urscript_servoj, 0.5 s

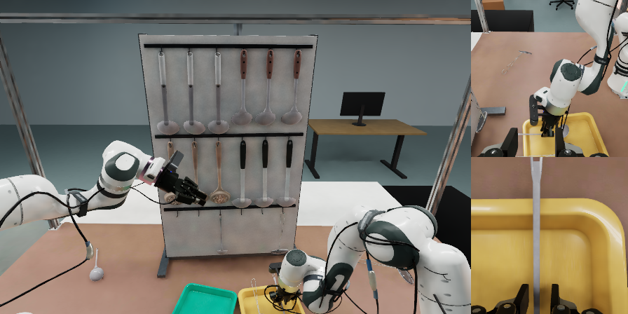R joints 32 21 2 -137 -45 169 69, 426 -198 28, 27 4 -96, 15 -99 1, 25. L joints -46 -22 13 -120 -51 123 78, 406 126 559, 1 -84 -54, -100 -1 0, 37. Camera -394 -2 1057, 92 1 -38, 2 -100 0
servoj([0.5546, 0.3677, 0.0405, -2.3958, -0.7849, 2.9539, 1.2053]) # right
rq_move(185) # right
servoj([-0.7980, -0.3828, 0.2335, -2.1018, -0.8912, 2.1515, 1.3528]) # left
rq_move(148) # left

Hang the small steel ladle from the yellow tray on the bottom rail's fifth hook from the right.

servoj([0.5633, 0.3909, 0.0275, -2.3804, -0.7895, 2.9728, 1.2081]) # right
rq_move(183) # right
servoj([-0.7963, -0.3828, 0.2324, -2.1018, -0.8912, 2.1515, 1.3527]) # left
rq_move(147) # left
